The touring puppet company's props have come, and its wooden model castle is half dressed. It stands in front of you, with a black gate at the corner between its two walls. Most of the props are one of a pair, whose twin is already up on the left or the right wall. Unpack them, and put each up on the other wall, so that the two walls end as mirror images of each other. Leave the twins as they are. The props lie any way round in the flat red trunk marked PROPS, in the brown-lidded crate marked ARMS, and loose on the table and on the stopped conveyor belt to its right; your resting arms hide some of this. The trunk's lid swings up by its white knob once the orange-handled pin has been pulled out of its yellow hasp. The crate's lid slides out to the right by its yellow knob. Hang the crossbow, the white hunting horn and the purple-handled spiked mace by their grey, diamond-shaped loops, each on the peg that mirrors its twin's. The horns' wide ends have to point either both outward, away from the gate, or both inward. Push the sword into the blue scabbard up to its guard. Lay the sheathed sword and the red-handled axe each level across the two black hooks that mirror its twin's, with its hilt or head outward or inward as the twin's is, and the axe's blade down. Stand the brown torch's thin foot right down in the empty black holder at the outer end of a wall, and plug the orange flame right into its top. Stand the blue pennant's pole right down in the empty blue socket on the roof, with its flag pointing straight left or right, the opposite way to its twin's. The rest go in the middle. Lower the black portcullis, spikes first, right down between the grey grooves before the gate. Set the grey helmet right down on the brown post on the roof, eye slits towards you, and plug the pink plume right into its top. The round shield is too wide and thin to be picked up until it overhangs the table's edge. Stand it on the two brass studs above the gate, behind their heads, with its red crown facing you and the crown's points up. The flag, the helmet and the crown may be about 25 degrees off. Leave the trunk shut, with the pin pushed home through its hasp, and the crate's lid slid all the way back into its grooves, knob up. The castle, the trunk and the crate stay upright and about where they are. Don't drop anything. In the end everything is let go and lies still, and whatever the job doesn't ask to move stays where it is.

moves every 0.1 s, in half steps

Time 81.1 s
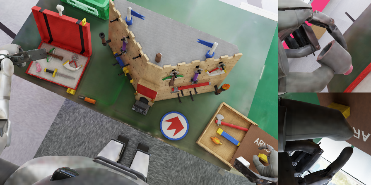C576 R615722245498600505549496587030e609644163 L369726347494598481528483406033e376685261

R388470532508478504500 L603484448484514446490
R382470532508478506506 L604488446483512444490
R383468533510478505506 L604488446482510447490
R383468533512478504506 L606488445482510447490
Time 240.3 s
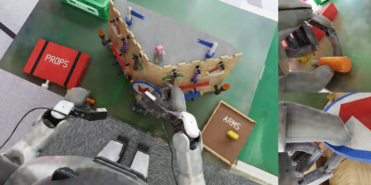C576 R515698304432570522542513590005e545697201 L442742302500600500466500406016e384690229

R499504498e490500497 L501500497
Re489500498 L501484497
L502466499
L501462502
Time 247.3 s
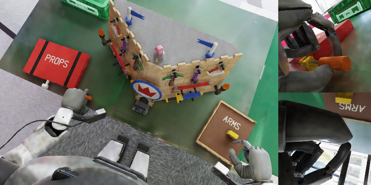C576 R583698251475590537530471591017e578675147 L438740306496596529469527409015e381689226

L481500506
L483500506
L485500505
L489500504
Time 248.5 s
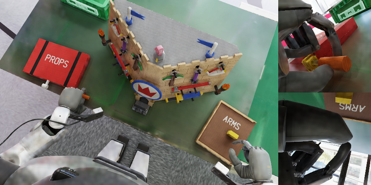C576 R583698251475590537530471591017e578675147 L435740307496595529469527409015e379688227

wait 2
L496500499
L494500500
L492500501
L492500501
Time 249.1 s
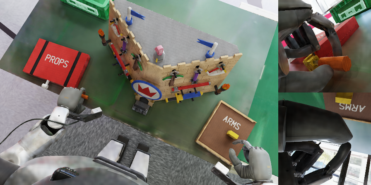C576 R583698251475590537530471591017e578675147 L434740308496595529469527409015e378688227

L491500503
L491500503
L494500502
L494500502
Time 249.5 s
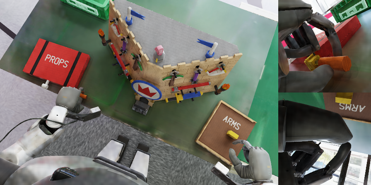C576 R583698251475590537530471591017e578675147 L432740308496595529469527409015e377687227

L492500503
L492500503
L494502500
L494500500
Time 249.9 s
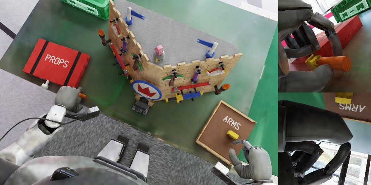C576 R583698251475590537530471591017e578675147 L431740308496595529469527409015e376687227

L492500503
L500500500
L500500500
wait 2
L498500501
L496500501
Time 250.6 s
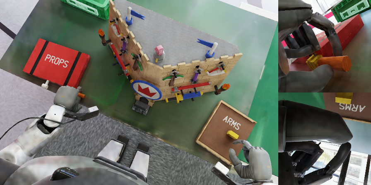C576 R583698251475590537530471591017e578675147 L430740309496595529469527409015e376687227

L492500503
L492500503
L492500503
L492500503
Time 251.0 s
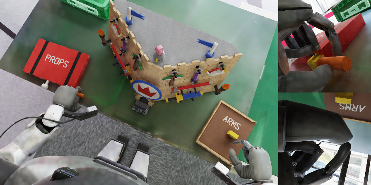C576 R583698251475590537530471591017e578675147 L429740309496596529469527409015e375687227

L494500502
hold
hold
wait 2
L496502501
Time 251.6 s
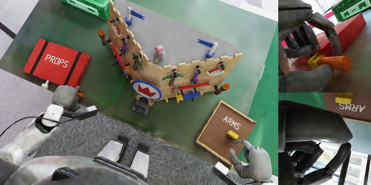C576 R583698251475590537530471591018e578675147 L428740309496595529469527409015e375686228

L496502501500500500521
L498502501500500500521
L498500501500500500512
L500500500
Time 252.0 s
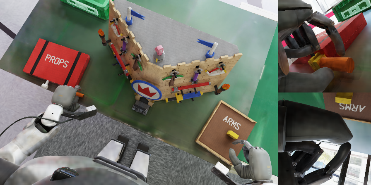C576 R583698251475590537530471591018e578675147 L428740310496595530469527409027e374686228

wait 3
L501500496
L499500492
L500500494
hold
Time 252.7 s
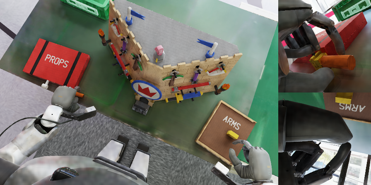C576 R583698251475590537530471591018e578675147 L427740309496596529469527409027e374686227

L503480495
L502462489
L502454489499502498500
L502454493496504495500
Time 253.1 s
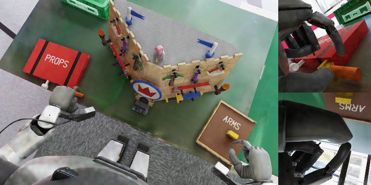C576 R583698251475590537530471591018e578675147 L428732307498596529469527409027e371684226

L503438509492512484500
L505424526490520472500
L501404542488526466500
L504390549487528462500
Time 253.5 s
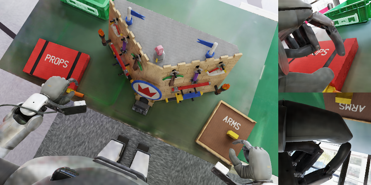C576 R583698251475590537530471591018e578675147 L430719310519596519462525411027e364681231

L502390550491526467500
L500406542492522471500
L500434530495516479500
L498458520498510488500
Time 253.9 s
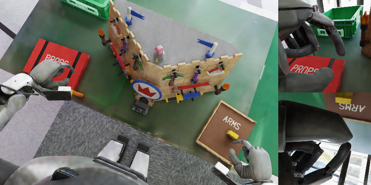C576 R583698251475590537530471591018e578675147 L430700318542590507453529416027e359678242

L501482508498504494500
L499494504
hold
hold
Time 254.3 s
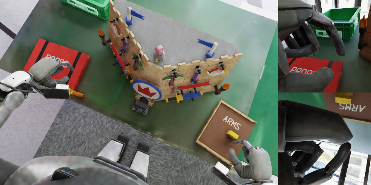C576 R583698251475590537530471591018e578675147 L430697319545589506453529417027e358677243

hold
hold
hold
hold
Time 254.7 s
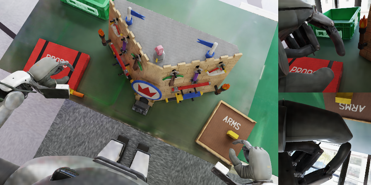C576 R583698251475590537530471591018e578675147 L430697319545589506453529417027e358677243

hold
hold
hold
hold
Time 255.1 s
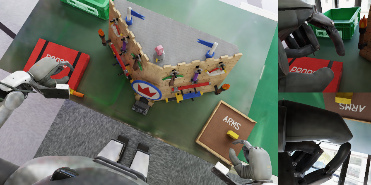C576 R583698251475590537530471591018e578675147 L430697319545589506453529417028e358677243

hold
hold
hold
hold
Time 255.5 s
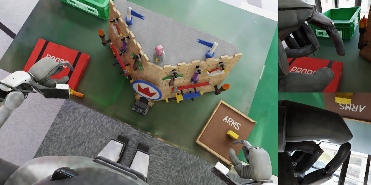C576 R583698251475590537530471591018e578675147 L430697320545589506453529417028e358677243

done
